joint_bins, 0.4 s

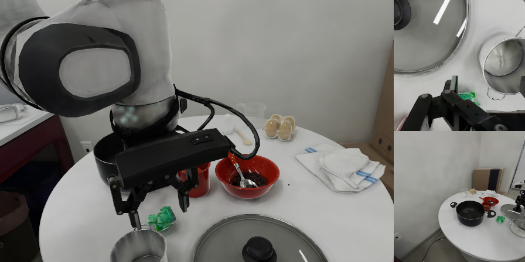R joints -24 12 4 -155 -5 168 -71, 380 -125 121, 0 0 -100, -83 56 0, 73. Camera 133 -361 429, 77 48 -42, 50 -86 -6

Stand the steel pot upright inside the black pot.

131 143 123 129 122 142 132 123
